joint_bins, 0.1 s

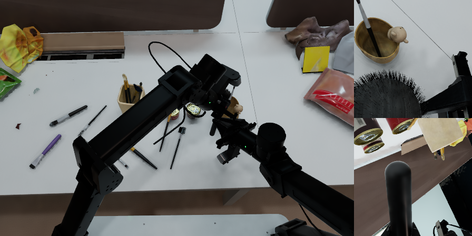R joints 19 72 26 30 -21 -162, 332 -118 157, 71 66 -27, -52 74 44, 16. L joints -47 130 134 -62 11 -6, 354 -124 188, 18 -52 -83, -72 -65 26, 19. Camera -10 7 849, 45 0 -89, -1 -100 0

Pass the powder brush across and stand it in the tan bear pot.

128 128 128 128 128 128 0 128 128 127 128 128 128 0
